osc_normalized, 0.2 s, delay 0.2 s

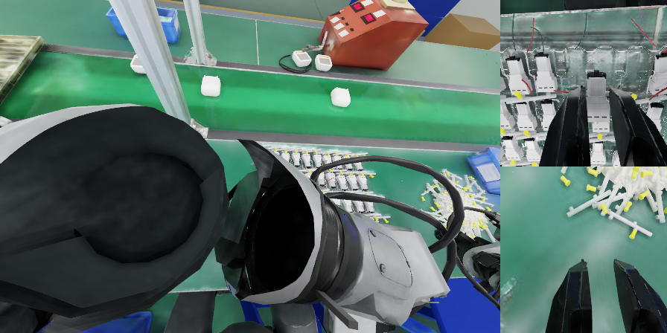R 139 -467 32, 44 -48 -76, -72 -69 2, 19. L 119 -129 57, -8 0 -100, 7 100 -1, 16. Camera 153 1 377, 44 -8 -89, -5 -100 7

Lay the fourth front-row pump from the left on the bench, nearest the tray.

[0.024, -0.102, -0.048, -0.074, -0.009, -0.213, 0.54, 0.074, 0.335, 0.002, 0.001, 0.003, 0.054, 0.95]
